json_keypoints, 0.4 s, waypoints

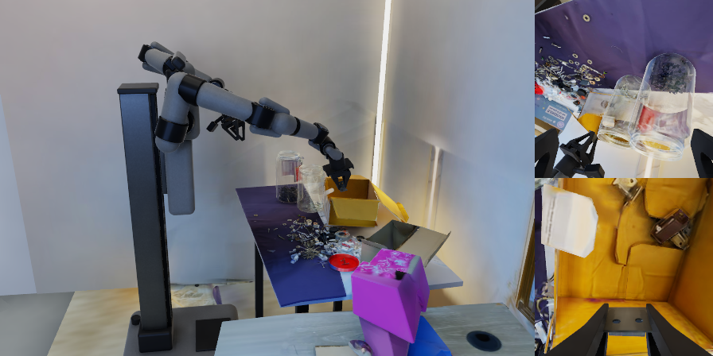R 580 -19 146, 26 18 -95, 96 4 27, 24. L 219 261 269, 35 -40 -85, 33 90 -28, 89. Camera 72 -1744 826, 12 93 -34, 99 -13 0
{"right": {"points": [549.0, -40.8, 260.3, 558.5, -19.9, 140.5, 601.1, -17.9, 152.4]}, "left": {"points": [176.3, 308.9, 370.9, 236.6, 310.5, 253.8, 200.9, 212.2, 284.8]}}

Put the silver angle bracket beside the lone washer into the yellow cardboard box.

{"right": {"points": [595.6, -37.6, 191.8, 630.9, -15.0, 79.0, 649.3, -19.0, 85.7]}, "left": {"points": [176.2, 308.7, 371.0, 236.6, 310.6, 253.8, 201.0, 212.2, 284.7]}}
